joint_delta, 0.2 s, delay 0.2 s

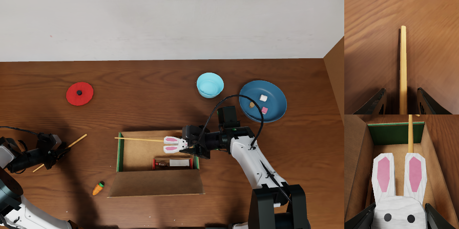R joints 6 95 57 -37 -56 -72, 303 -84 128, 7 83 -55, 100 -8 0, 43. L joints 42 122 68 -42 52 95, 334 380 13, 48 -61 -63, -78 -63 1, 29. Camera 78 -32 896, 41 -2 -91, -2 -100 1

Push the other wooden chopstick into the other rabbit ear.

R500500500500500500457 L499502500500503500471
